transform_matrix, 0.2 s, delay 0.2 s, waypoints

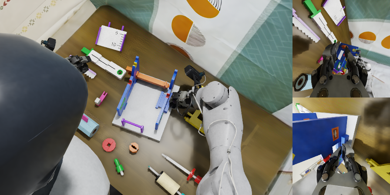R 468 -82 52, -11 62 -78, 21 -75 -62, 0. L 391 247 153, 79 -21 -58, 50 -32 80, 21. Camera 113 -203 1105, 28 19 -94, 55 -83 0
right matrix: 0.973 0.207 -0.106 0.468 0.228 -0.755 0.615 -0.082 0.047 -0.622 -0.781 0.052; gripper: 0.000
left matrix: 0.348 0.503 0.791 0.391 0.926 -0.316 -0.206 0.247 0.146 0.804 -0.576 0.153; gripper: 0.021

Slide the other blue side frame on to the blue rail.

right matrix: 0.977 0.179 -0.117 0.472 0.211 -0.711 0.671 -0.096 0.037 -0.680 -0.732 0.044; gripper: 0.001
left matrix: 0.348 0.503 0.792 0.390 0.926 -0.315 -0.207 0.247 0.145 0.805 -0.575 0.152
